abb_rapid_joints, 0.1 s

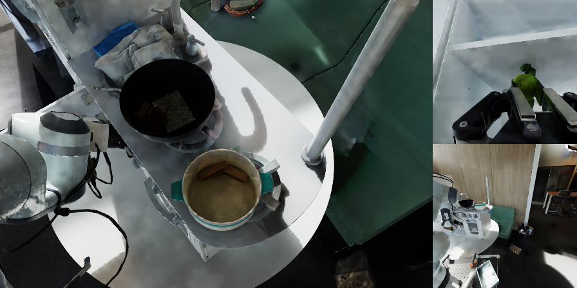R joints 7 52 24 -97 -104 131 129, 696 251 3, 68 -30 -67, 41 91 1, 30. Camera 487 -178 805, 34 30 -89, 64 -77 -1
MoveAbsJ [6.7,51.8,24.2,-96.8,-103.9,131.1,128.5], vmax, fine, tool0;
g_MoveTo 29.5;

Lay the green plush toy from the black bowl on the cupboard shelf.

MoveAbsJ [6.7,52.0,24.1,-97.1,-104.2,131.1,128.9], vmax, fine, tool0;
g_MoveTo 58.3;
